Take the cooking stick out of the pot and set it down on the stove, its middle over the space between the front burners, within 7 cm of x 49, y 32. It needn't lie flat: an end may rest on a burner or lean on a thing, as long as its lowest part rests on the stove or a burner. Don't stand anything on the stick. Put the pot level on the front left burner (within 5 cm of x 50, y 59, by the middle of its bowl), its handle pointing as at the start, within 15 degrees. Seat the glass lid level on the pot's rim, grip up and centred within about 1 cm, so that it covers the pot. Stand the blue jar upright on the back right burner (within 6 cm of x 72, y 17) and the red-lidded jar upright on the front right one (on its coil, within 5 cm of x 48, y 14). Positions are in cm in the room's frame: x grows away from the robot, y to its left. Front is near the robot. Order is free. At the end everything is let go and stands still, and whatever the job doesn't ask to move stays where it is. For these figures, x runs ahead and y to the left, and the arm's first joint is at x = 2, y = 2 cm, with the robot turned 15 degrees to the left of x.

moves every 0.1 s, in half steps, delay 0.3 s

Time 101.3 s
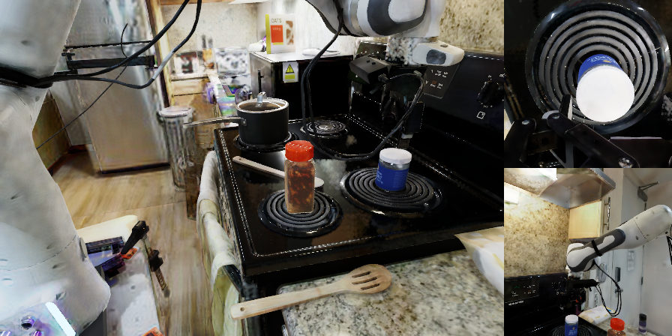C526 R575569410498600502505498600088e468468370

R513498485493502498500
R516504485493502498500
R516504485493502498500
R516504485495502496500
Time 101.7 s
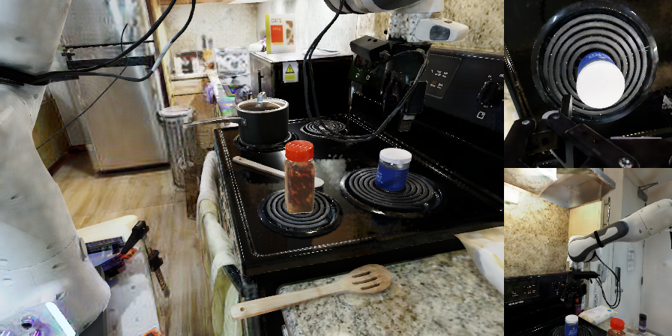C526 R575559410498600503504497600088e466465368

R516504488495502496500
R514504492
R512504499
R508504501
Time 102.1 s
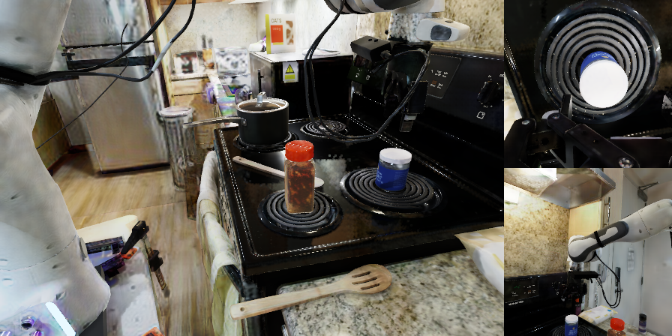C526 R575559409498600502504498600088e466465368

R505502504
R502502503
hold
hold
